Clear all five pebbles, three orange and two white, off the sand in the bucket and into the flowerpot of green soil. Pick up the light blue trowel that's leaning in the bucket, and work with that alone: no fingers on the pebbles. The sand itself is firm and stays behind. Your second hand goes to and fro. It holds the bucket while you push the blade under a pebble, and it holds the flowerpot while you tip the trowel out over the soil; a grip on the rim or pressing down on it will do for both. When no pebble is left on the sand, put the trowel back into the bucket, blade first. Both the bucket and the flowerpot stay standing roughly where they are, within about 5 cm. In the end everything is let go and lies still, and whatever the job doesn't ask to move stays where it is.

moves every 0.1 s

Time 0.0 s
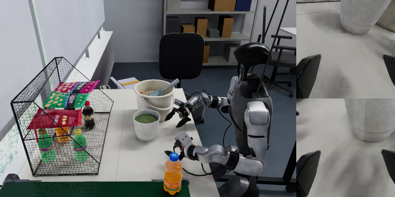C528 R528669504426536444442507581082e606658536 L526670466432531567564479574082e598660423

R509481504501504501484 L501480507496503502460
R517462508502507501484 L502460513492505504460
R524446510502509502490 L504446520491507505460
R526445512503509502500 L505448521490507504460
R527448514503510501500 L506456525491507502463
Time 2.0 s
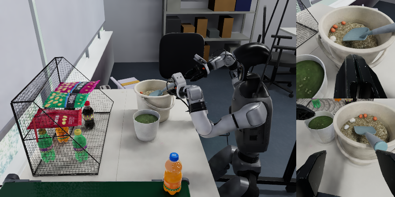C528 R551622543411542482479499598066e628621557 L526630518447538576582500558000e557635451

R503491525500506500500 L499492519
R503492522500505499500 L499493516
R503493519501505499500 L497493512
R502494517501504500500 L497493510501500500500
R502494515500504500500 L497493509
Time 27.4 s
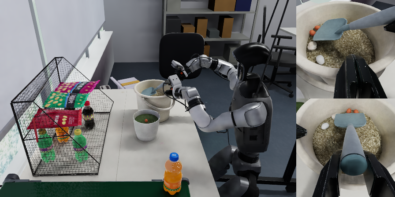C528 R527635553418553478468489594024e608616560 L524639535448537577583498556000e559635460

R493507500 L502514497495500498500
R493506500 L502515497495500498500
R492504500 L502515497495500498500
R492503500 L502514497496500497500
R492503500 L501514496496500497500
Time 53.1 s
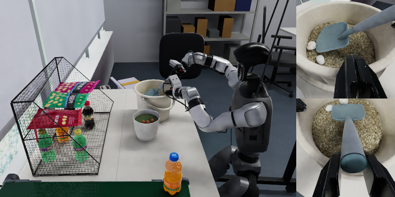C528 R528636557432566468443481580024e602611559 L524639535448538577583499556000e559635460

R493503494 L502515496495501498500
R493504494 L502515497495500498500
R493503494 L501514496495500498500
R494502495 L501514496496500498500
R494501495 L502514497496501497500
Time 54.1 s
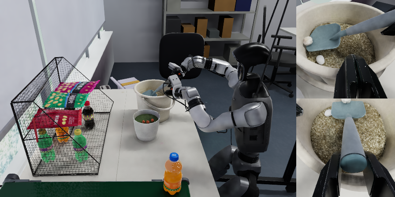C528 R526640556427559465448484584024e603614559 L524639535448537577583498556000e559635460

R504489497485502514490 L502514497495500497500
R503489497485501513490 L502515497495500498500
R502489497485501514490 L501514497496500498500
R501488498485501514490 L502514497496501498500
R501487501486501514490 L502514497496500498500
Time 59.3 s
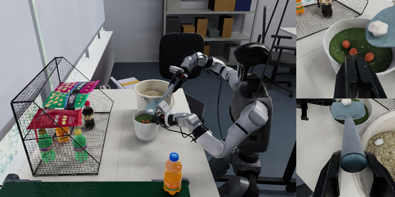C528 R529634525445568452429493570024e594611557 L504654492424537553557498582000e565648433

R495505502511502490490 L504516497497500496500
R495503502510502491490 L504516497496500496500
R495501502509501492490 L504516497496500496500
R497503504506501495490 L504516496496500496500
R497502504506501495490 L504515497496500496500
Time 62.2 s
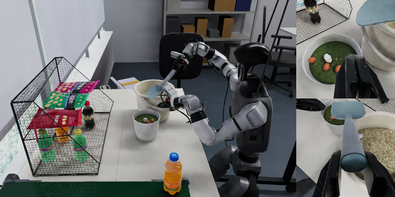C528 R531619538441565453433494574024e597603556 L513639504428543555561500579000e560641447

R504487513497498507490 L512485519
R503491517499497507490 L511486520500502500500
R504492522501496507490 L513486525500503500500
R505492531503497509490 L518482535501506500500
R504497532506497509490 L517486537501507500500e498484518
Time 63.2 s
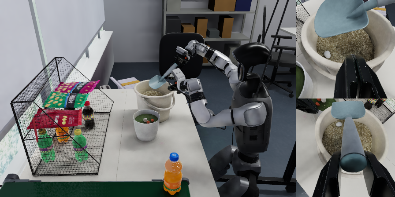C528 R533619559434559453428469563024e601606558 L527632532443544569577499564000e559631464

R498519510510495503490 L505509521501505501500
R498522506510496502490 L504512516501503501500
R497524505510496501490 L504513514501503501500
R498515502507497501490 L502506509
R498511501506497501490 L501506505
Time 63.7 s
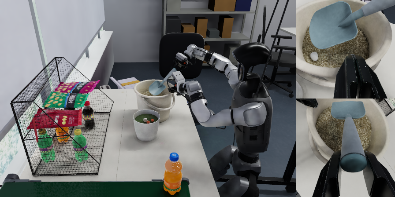C528 R533626562435563458426460555024e601608558 L528638537446545571579500561000e560632465

R499512501505497500490 L500507502
R499514501505498500490 L500508502
R499512501504498500490 L501505503502501502500
R500510501504499500490 L501508502
R499509501504498500490 L501510500
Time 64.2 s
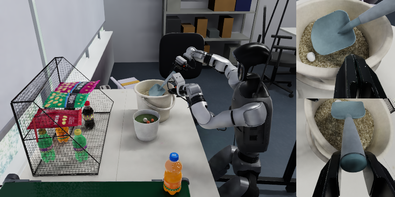C528 R532631563436566460425456549024e601609558 L528640538445541573580498561000e561634464

R500510501504498500490 L501513499
R499509501504499500490 L501515499
R500506501 L501514498
R500503500 L501514497497500499500
L501514497496500498500
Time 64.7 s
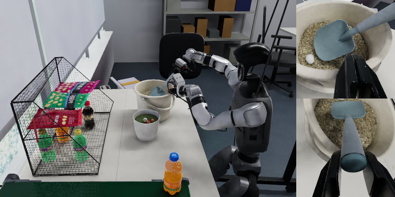C528 R532634563436567462424454547024e601610558 L528639539445538574580498561000e561635464

L501514497496500498500
L501514497496500498500
L501513497496500498500
L501513497496500498500
L501514497496500498500
L502513497496501498500
L502513497496501498500
L501514497496500498500
L501514497496500498500
L501514497496500498500
R499503500500500501490 L501514497496500498500
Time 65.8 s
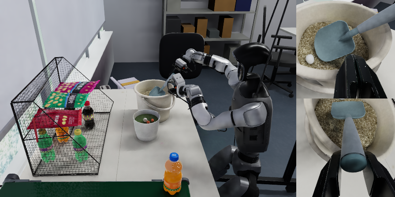C528 R532634563436567463424454547024e601610558 L528639539445538574580498561000e561635464

R499506499 L501514497496500498500
R497506494 L501514497496500498500
R495503490 L501514497496500498500
R494501488 L501514497496500498500
R493500486 L501514497496500498500
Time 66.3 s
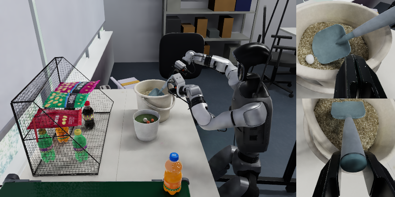C528 R531636561435567464425454547024e602610559 L528639539445538574580497561000e561635464

R494500486 L501514497496500498500
R495501487 L501513497495500498500
R496502488 L501513497496500498500
R496501488 L501514497496500498500
R495500487 L502514497496501498500
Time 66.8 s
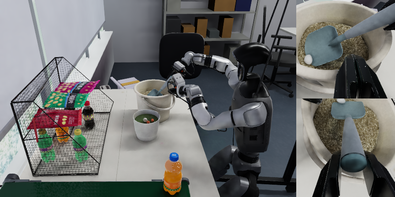C528 R529636557435567464426454548024e602609559 L528639539445538574580498561000e561635464

R495500487 L501514497496500498500
R500503492493501501490 L501514497496500498500
R506505499487504502490 L501514497496500498500
R508501501482506503490 L501514497496500498500
R507495501481506504490 L501514497496500498500
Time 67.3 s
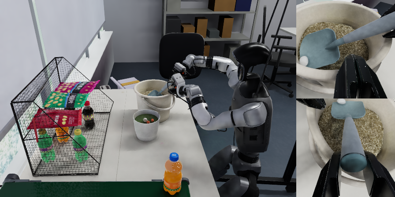C528 R530638556432560458429461558024e605609559 L528639539445538574580498561000e561635464

R505494500480506504490 L501514497496500498500
R505494500479506504490 L501514497496500498500
R504494500479505503490 L501514497496500498500
R504494500480505504490 L501513497496500498500
R503494500480505504490 L501513497496500498500
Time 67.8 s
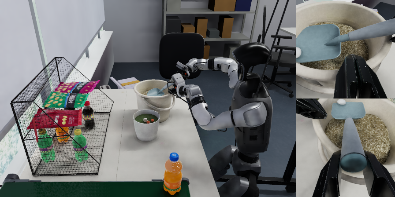C528 R533638556427545448435480574024e607610559 L528639539445538574580498561000e561635464

R503494500480505505490 L501513497496500498500
R503493503481504504490 L501514497495500498500
R502493506482504504490 L501514497495500498500
R501494507486503504490 L501514497495500498500
R500495505492502503490 L501514497496500498500
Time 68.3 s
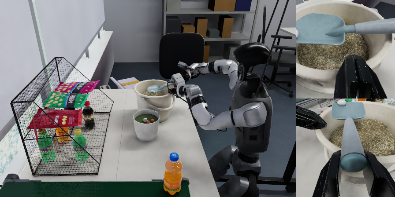C528 R535638557423529443441499580024e608612559 L528639539445538574580498561000e561635464

R500496503497501502490 L501514497496500498500
R500496502 L501514497496501498500
R500497502 L501513497496500498500
R500497502 L502513497496500498500
R500497501 L501513496496500498500
R499497502 L502514497496501498500
R499497502 L502514497496501498500
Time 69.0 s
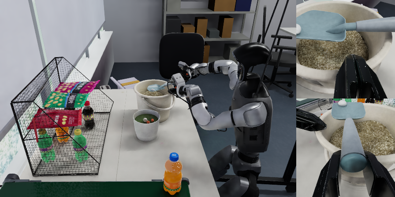C528 R535637557422527443441500581024e608613559 L528639539445538574580498560000e561635464

R499498501 L501514497496500498500
R500499502 L501514497496500498500
R500498501 L501514497496500498500
R500498501 L501514497496500498500
R500498501 L501514497496500498500
R500498501 L501514497496500498500
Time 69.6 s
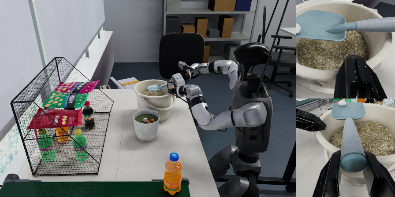C528 R535637557422527443441500581024e608613559 L528639539445538574580498561000e561635464

R500498501 L501514497496500498500
R499498501 L501500491496499498500
R500498501 L501486484496498498500
R500498501 L502481484496498498500
R499496492501499500490 L495478478500495499500
R498493483502498500490 L490477472502493500500
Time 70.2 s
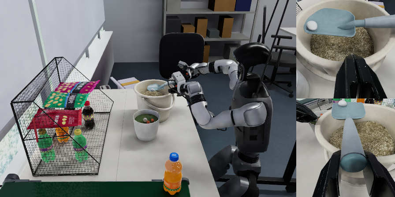C528 R535636556422528444441499581024e609612559 L527636532442544569577501564000e560634463

R498494483 L491482476502494500500
R498495483501499499490 L488490474502494500500
R497494483 L485496470502492500500
R498493481501499499490 L482498465502491501500
R498494481501498499490 L483499467502492501500
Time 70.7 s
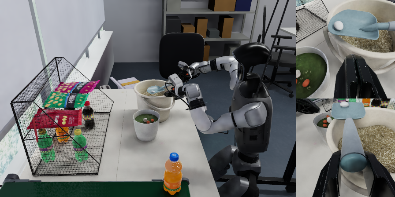C528 R534634548424531443439499579024e610607558 L520635518434544561568501573000e559636456

R498495482501498498490 L482502466502493501500
R497494482502498498490 L482504467502493501500
R498494482502499498490 L483506468503495501500
R498495483503499498490 L484507470503496501500
R498496483503499498490 L482508468502495502500
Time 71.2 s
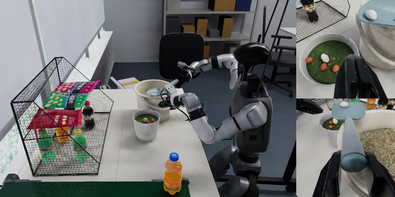C528 R534633541426535442438499579024e611604558 L513640504430545555562500579000e559640446

R497495482503499497490 L482511471502496502500
R498495481504499496490 L483514472502496503500
R499496485504499497490 L486511479502497503500
R499497484505499496490 L490515486502498503500
R498496483507499495490 L491521489502499503500
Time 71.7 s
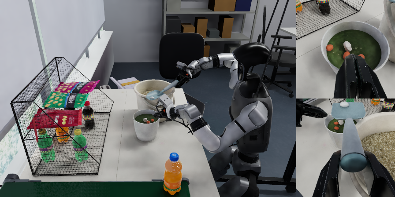C528 R533631533429542443437499578024e611603557 L507650492427545551557499582000e562644436

R498496480508499494490 L493529492502499502500
R498498481509499493490 L495530497502500503500
R499500489506500495490 L497519501
R498513496509500493490 L501517499
R496523500511501491490 L503516497496500497500
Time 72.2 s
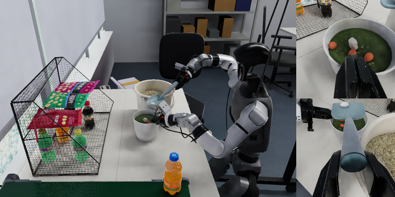C528 R532631526435553446435498576024e606606558 L504654492424537554557498582000e565647433

R495524499511500491490 L503515496496500496500
R494518502514501488490 L503516496496500496500
R492510500516500486490 L504516496496500496500
R492503501514501487490 L504516496496500496500
R495505507511503488490 L504515496496499496500
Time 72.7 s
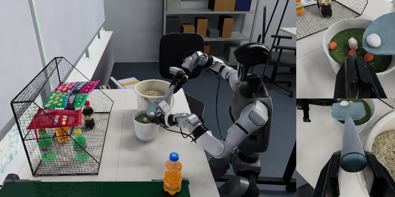C528 R529634523446571455432494573024e593609556 L504654492424537554557498582000e565647433

R496502507508503491490 L503516496496499496500
R495499503507502493490 L504516496496500496500
R494498502506501495490 L504516497496501496500
R494497502506501495490 L504516497496500496500
R495498502505501496490 L503516496496500496500
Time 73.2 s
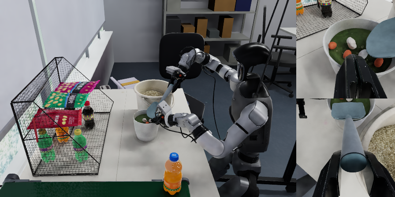C528 R528633523452579461432495573024e587606553 L504654492424537553557498582000e565647433

R496499503504501498490 L504516496496500496500
R497501503 L504515496496500496500
R497499502 L504515496496500496500
R497498501 L504516496496500496500
R497498501 L504516496496500496500
R497498501 L504516496496500496500
R497498500 L504516496496500496500
R497498501 L504516496496500496500
R497498500 L503516496496500496500
R497498500 L504516496496500496500
R497498500 L503516496496500496500
R497498500 L503516496496500496500
R497498500 L504516496496500496500
R501482513495501507490 L505501495496500496500
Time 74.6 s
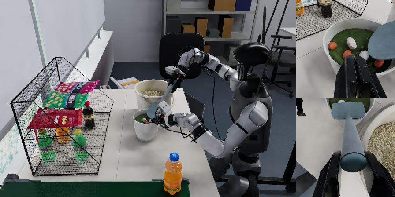C528 R528633524454580462432495573024e587605553 L504654492424537553557499582000e565647433

R505465526488502512490 L506487494496500496500
R507459533486504514490 L511482491497500496500
R507462526487503513490 L512477490
R506471519490502510490 L510475492
R507475523491506509490 L516479488
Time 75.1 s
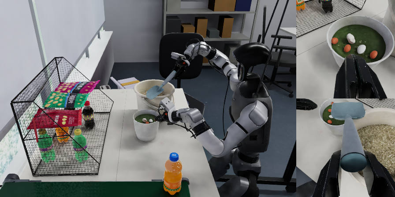C528 R532620537439565456439497579024e599603557 L509649488426544551557500582000e564645432

R509479527492510508490 L522482484
R507484522494509506490 L520485487
R507489522495511505490 L511489494
R509495526496515503490 L503493498
R510506529497518500490 L500496498
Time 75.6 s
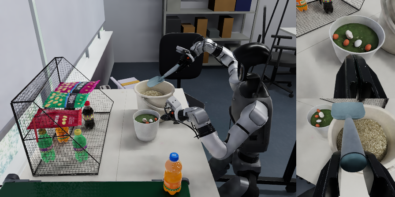C528 R536616550427559466457500590024e609600557 L515646484426543552557500582000e566646430

R507514520497517499490 L499497499
R503528510498514495490 L499497499
R501534503499511493490 L499497499
R498528499499507494490 L499497499
R499524500500505495490 L499497499
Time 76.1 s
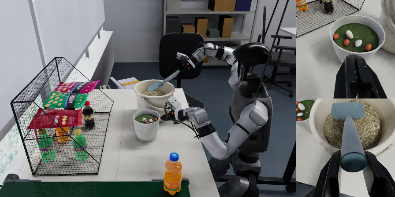C528 R538627555426564479475503597024e614598555 L515646484426543552557500582000e566646430

R499521500500504496490 L499497499
R499521499500503497490 L499497499
R499517499499503497490 L499497500
R499512499 L500498500
R499509500
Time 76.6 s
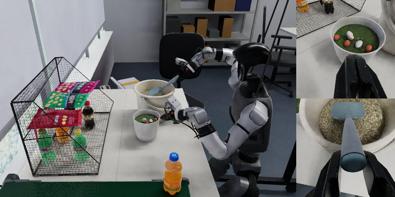C528 R538634554429568482479504598024e613599556 L515645484426543552557500582000e566646429

R499509500
R499509500
R499509501500501500490
R500509500
R500507501
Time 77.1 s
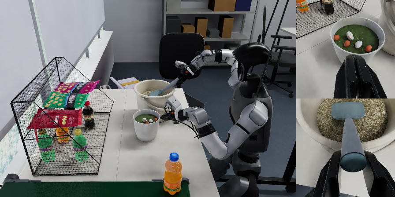C528 R538638554429568482480504598024e613599556 L515645484426542552557499582000e566646429

R500504501
hold
hold
hold
R500500501500501499514
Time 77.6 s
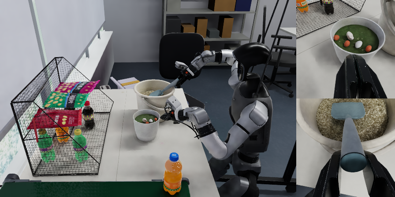C528 R538638554429568482480504598024e613599556 L515645484426542552557499582000e566646429

R500500501500501499514
R500500501500500499512
R499498500
R498498501
hold
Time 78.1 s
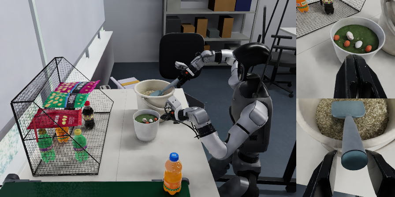C528 R538639554430569483480504598036e613599556 L515645484426542552557499582000e566646429

R499499501
R506490503501501501525
R512481504501500501525
R517472504500500501515
R517469501
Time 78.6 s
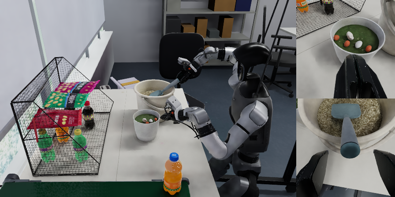C528 R542632556429568484480503598061e617596554 L515645484426542552557499582000e566646429

R518462503
R518458505
R512471505e501502501
R505485504e499505503
R502499504
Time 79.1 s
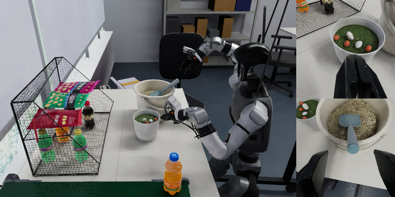C528 R547619555428567482479504598061e619595553 L515645484426542552557499582000e566646429

R503506506500502496500
R501503504
R500502503
R500501503
R500501502
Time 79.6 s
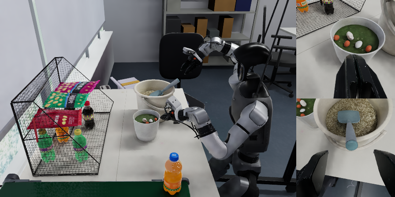C528 R547620556429568482479504598061e619595553 L515645484426542552557499582000e566646429

R500501502
R500501502
R500501502
R500501502
R500501502
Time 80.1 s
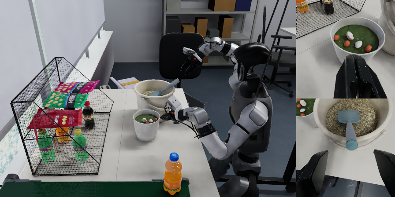C528 R547620556429568482479504598061e619595553 L515645484426542552557499582000e566646429

R500501502
R500501502
R500501502
R500501502
R500501502
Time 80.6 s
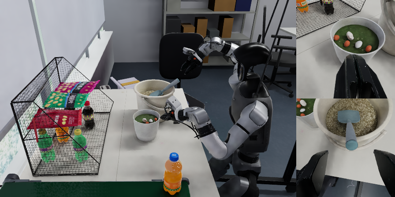C528 R547620556429568482479504598061e619595553 L515645484426542552557499582000e566646429

R500501502
R500501502
R500501502
R500501502
R500501502
R500501502
R500501502
R500500502
done
